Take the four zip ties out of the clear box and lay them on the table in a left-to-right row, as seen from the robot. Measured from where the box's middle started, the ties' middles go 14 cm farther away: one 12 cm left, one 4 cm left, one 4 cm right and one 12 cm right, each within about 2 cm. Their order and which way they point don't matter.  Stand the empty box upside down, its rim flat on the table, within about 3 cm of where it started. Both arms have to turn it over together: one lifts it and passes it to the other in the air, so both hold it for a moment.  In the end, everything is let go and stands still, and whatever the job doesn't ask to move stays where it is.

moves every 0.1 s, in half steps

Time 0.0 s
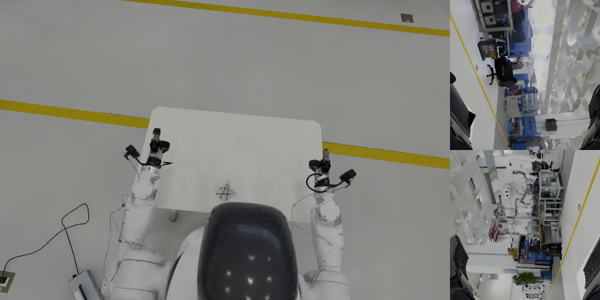C565 R607761372508494600501600506121e597764229 L441753390516491598498400491121e417761249

R482510497486496497460
R464520491474492492460
R447522486475490490460
R438528484476492491460
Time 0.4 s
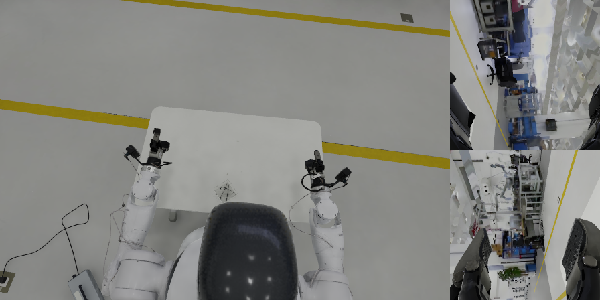C565 R600766371503510599506599490069e599763228 L441753390516491598498400491121e417761249

R449524486482494494460
R450522488485494495460
R442532486480494494469
R434532484480492494483
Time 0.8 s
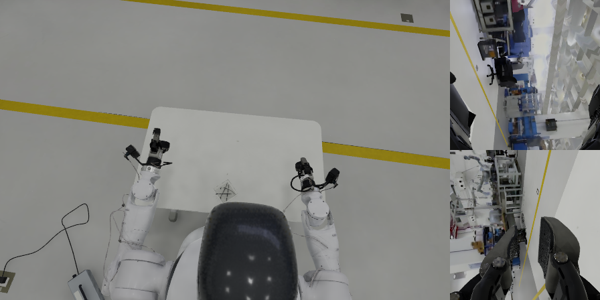C565 R589773368500525597511596476018e599763227 L441753390516491598498400491121e417761249

R434528484482492494494
R433528487481492495500
R432526488481492495500
R434524489483494496500
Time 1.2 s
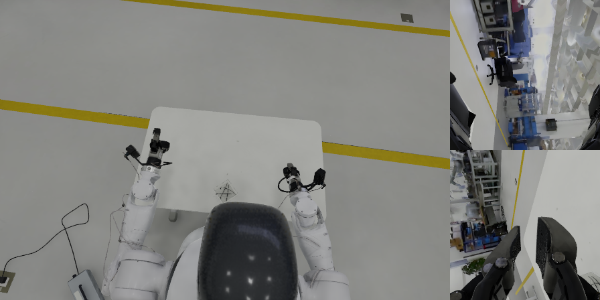C565 R576780364496539592516591462015e597764229 L441753390516491598498400491121e417761249

R433526487483494496500
R433526487482492494500
R433524490482492494500
R433524490481494495500
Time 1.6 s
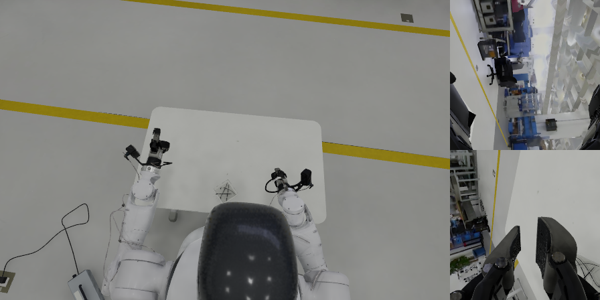C565 R563787360494552585522584450015e593766232 L441753390516491598498400491121e417761249

R433526490482494497500
R433526490483494496500
R433530487481494495500
R432528488481492495500e507498550
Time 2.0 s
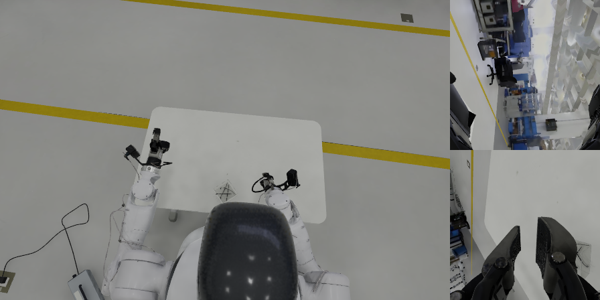C565 R549794357493565576527575439015e588768239 L441753390516491598498400491121e417761249

R433526490482492494500e554480580
R441528492482492490500
R446528493482492490500
R441526492483492492500
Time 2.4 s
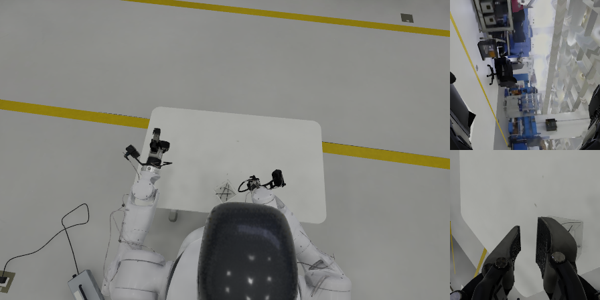C565 R537801353492576565533564430015e594764254 L441753390516491598498400491121e417761249

R439526493483492492500
R436526492481492493500e485480575
R436524492485496491500e464486567
R438524494487500487500
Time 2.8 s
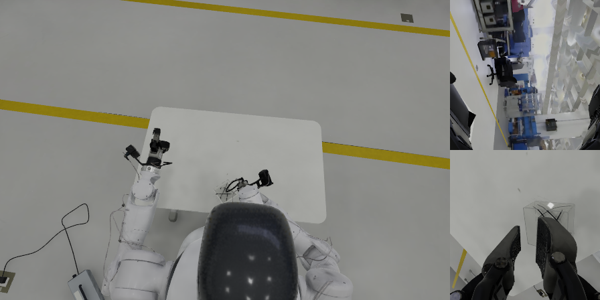C565 R525808350497584554539551423015e589761266 L441753390516491598498400491121e417761249

R430526489485502488500
R426528487482504483500e413492549
R426528487480506479500
R435524493482506478500
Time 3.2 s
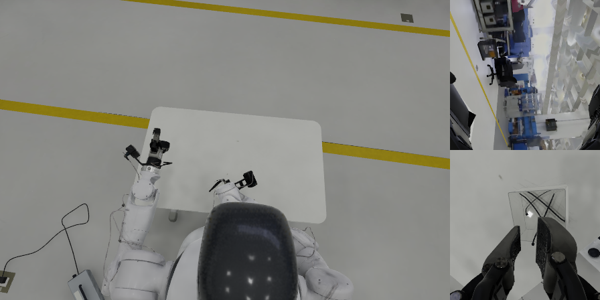C565 R514815347511590542541535416015e572759275 L441753390516491598498400491121e417761249

R441526492479506478500
R454524493479506478500e447396624
R464518499480508475500e440384621
R500508526489506467500e423402580
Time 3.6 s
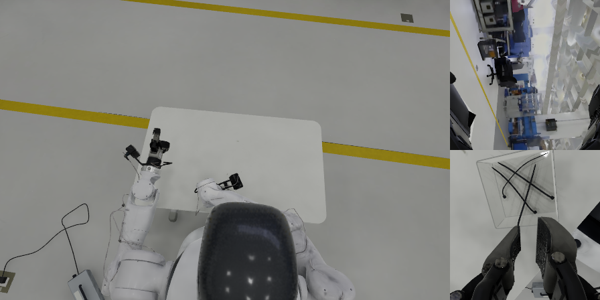C565 R505822343527593525540513409015e557747289 L441753390516491598498400491121e417761249

R497500533496504474500
R480508505494502490500
R480510498495502496500
R489506502e471474506
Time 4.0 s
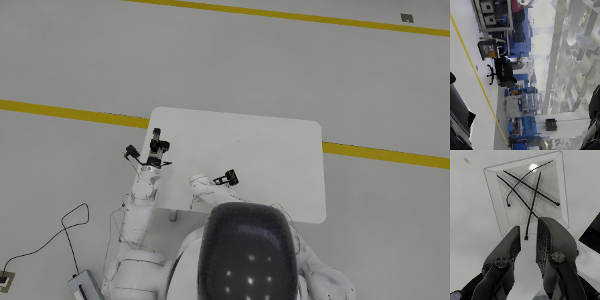C565 R503825345534592521539506408015e544740291 L441753390516491598498400491121e417761249

R492506502e479474508
R496504509
R494506506
R491508501
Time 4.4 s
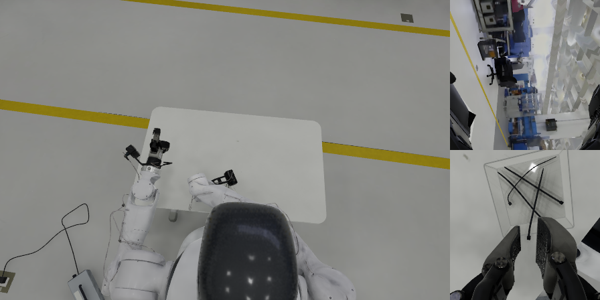C565 R502826346535591522539507408015e541737292 L441753390516491598498400491121e417761249

R493510500
R493508497
R496502498e488490500
R496500498e492490502
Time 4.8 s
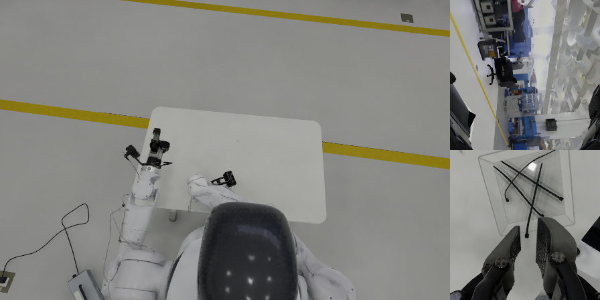C565 R501828345535591521539506408015e539736291 L441753390516491598498400491121e417761249

R501496506
hold
hold
hold
R489504497497500507500
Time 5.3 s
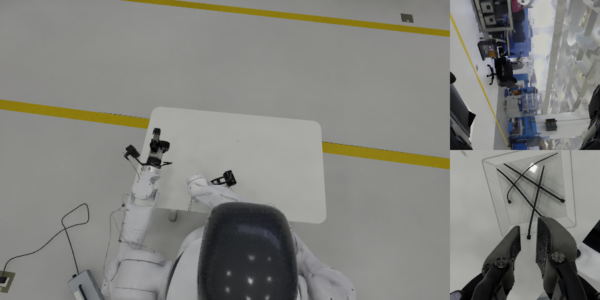C565 R501828345534592521539506408015e539736291 L441753390516491598498400491121e417761249

R482508494494500513500
R487512494492500517500
R492518495493500519500
R499520498494500518500
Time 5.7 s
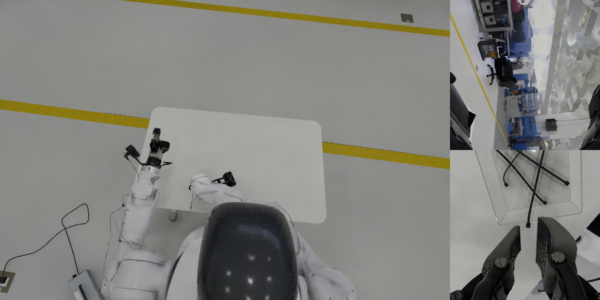C565 R497831344522596517539507408015e543737293 L441753390516491598498400491121e417761249

R503520501493500516500
R505514504496502509500
R506508506
R504504502500500500485
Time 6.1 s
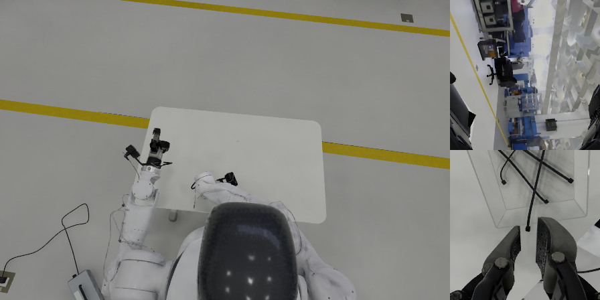C565 R497833344517598514538507408010e546737294 L441753390516491598498400491121e417761249

R504504500499500498485
R502502499499500498494e498492504
hold
hold
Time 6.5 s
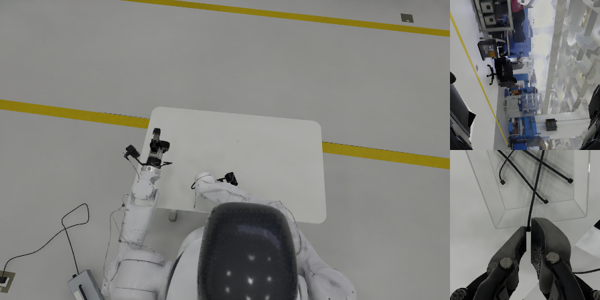C565 R497833344517597514539506408004e545736294 L441753390516491598498400491121e417761249

hold
R502494499
R502486499
R499466503507498515497
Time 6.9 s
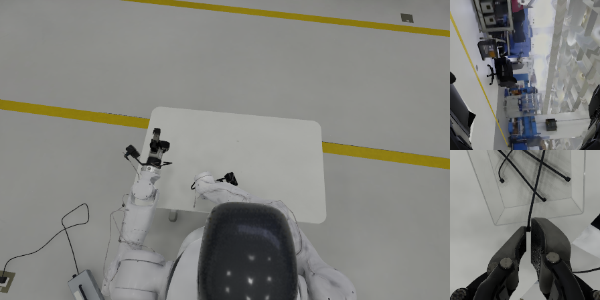C565 R496831343515598515539508408004e549736295 L441753390516491598498400491121e417761249

R499450506513498529497
R511438507516498534497
R515430509516498534497
R511426507516496534497
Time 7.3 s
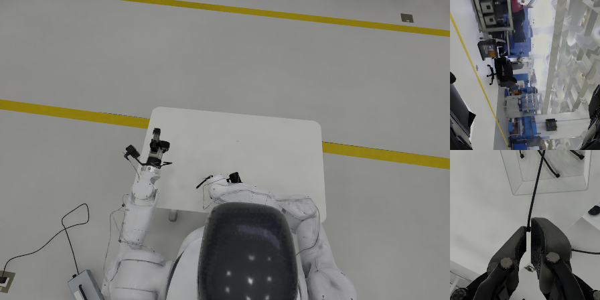C565 R495818344490596526537527411004e572736299 L441753390516491598498400491121e417761249

R510426508516498534497
R510456505509500518497
R512486504
R505498504
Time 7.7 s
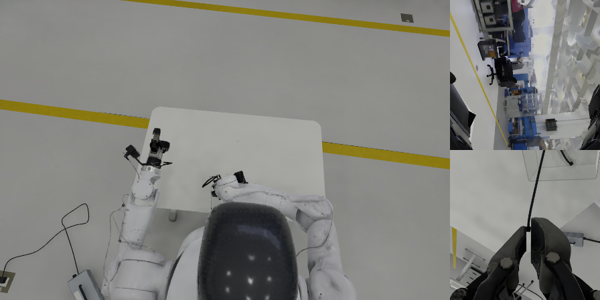C565 R496811344479593531533536413004e583735299 L441753390516491598498400491121e417761249

R502498503
R502498503
R502498503
R502498503
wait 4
R515500521505496497497 L514514492486504508460
R530500541509492495497 L526528484473506517460
R543500556510492494497 L532528480471506518460
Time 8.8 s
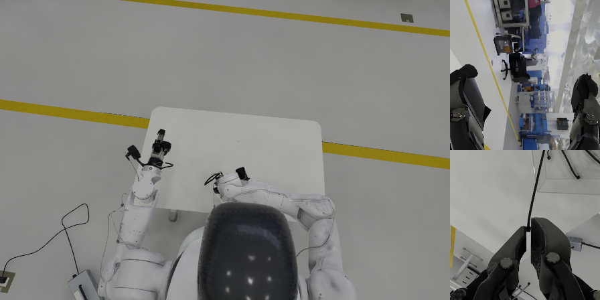C565 R499811350480592533538539416004e584733300 L444757388519505598505400504082e415759248

R547500561510494494497 L532528480474506516460
R539502549509496495497 L526522484482506513460
R538502547507494496497 L524522485482506513460
R541502552506492494497 L527528483476506515465
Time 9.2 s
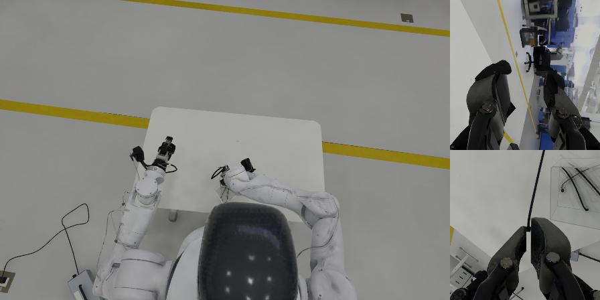C565 R507811360481591538543542420004e587730301 L449764384521523595516403520025e411758249

R540500550507496493497 L525518487481506511479
R535512549509496495497 L526516489481506511492
R535524549509494495497 L528526485476506515500
R532522541506496494497 L526516489482504513500
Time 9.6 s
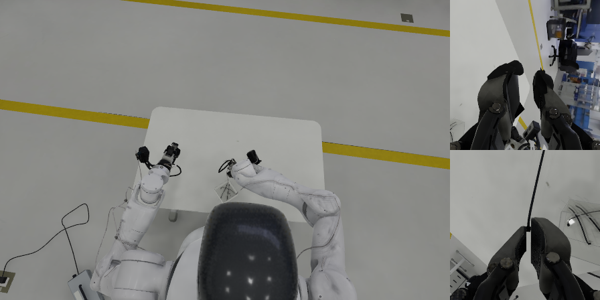C565 R515813371483589542547545424004e587728302 L454769381522540589526410534011e410757252

R511538526507494496497 L526516489482504513500
R501560521509492495497 L528524485478506514500
R500560507504494495497 L525516487481506511500
R496558500506492494497 L527520486478506514500
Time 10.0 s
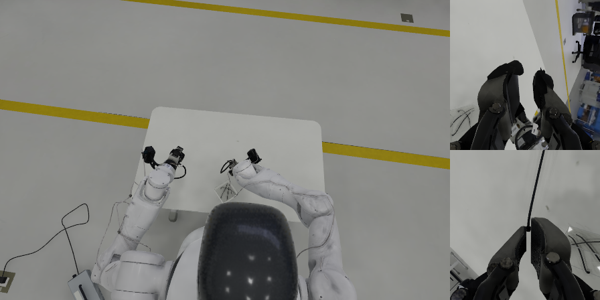C565 R517822376484587547552548429004e582730301 L458774378520555581535419547011e408755259

R490560504509490495497 L533530482473508517500e464462564
R492552495504494495497 L540532480471510518500e426416597
R491534494e479524489 L531534481471510525500
R491516496498500501514e490516492 L527534483469508526500
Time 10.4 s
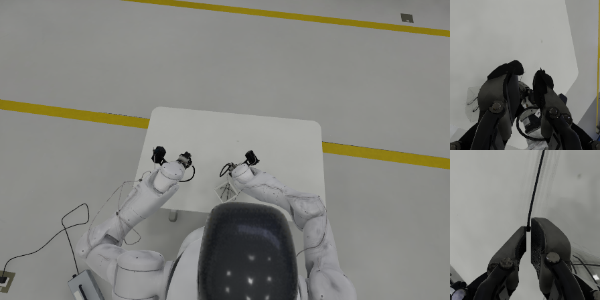C565 R517830377485586549556549433005e577734300 L467782372517574565546436561011e399742276

R493508493497500502509 L526532484471508525500e485398613
R499504487498500501505 L527530486481518526500
R503504482 L529528489490526525500
R520504476498496497500 L533534482490530522500
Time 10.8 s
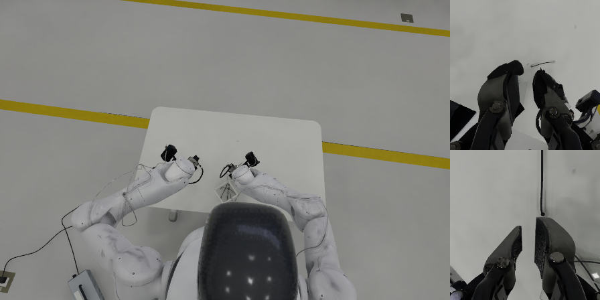C565 R517831375485586549556548432012e579734300 L473789368512585552564454562011e399726293

R533502473496492493500 L535534481492532521500
R543496478496492490500 L532534480493532523500
R544490485498494492500 L532534480493532523500
R545490486498492492500 L532534483493532523500
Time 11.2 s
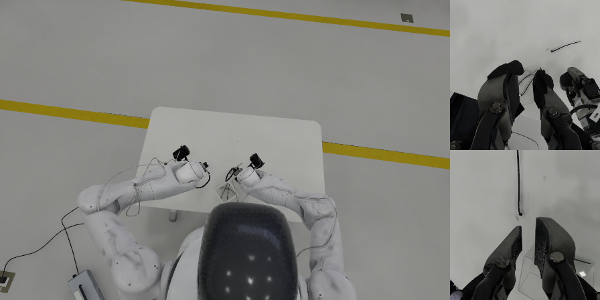C565 R525830370487588545562543434012e587732299 L480796363510589544582468547011e405718304

R547490488496492490500 L532534483493532523500
R547490488496492490500 L532534483495532522500
R544490487496492490500 L532534483494532520500
R545490486496492490500 L532534480492532521500e565462545
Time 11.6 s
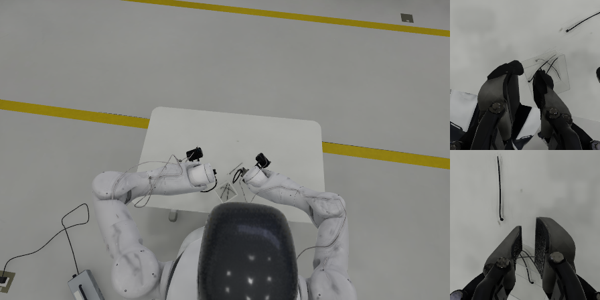C565 R534828368491590542568537437012e593728299 L487804359506593537595483528011e416711313

R544490487496492490500 L531534481493532523500e574460544
R544490487495492491500 L534532484495532522500
R543490486495492491500 L534534484494532520500
R544490487496492490500 L534534484494532520500
